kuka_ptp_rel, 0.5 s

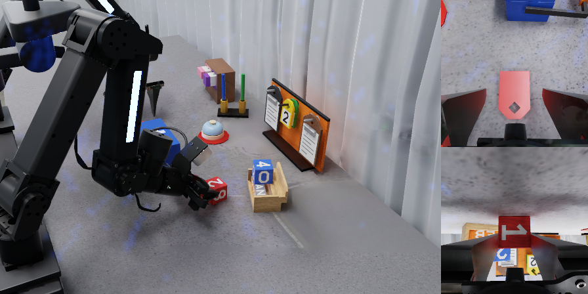R joints 20 128 25 73 13 8, 373 -156 32, 85 7 -52, -9 100 0, 40. L joints 9 126 74 -42 30 -78, 361 222 40, -1 -50 -87, -100 3 0, 68. Camera 23 -833 611, 41 74 -53, 87 -49 0

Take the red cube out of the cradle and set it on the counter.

R: PTP_REL {A1 0.04, A2 2.60, A3 0.61, A4 2.03, A5 0.04, A6 0.02}
R: GRIP(30.0)
L: GRIP(67.6)
